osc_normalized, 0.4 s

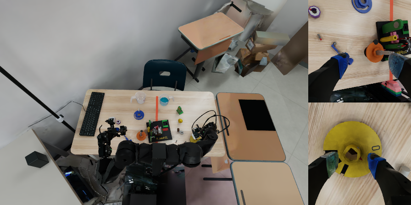R 225 -316 28, -13 31 -94, 91 40 0, 41. L 221 242 211, 57 -34 -75, -1 -91 41, 55. Camera -172 31 1268, 50 0 -87, 3 -100 2

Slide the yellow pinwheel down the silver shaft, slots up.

[0.004, 0.003, 0.003, -0.002, -0.002, 0.006, 0.20, 0.000, 0.000, 0.000, 0.000, 0.000, 0.000, -0.22]
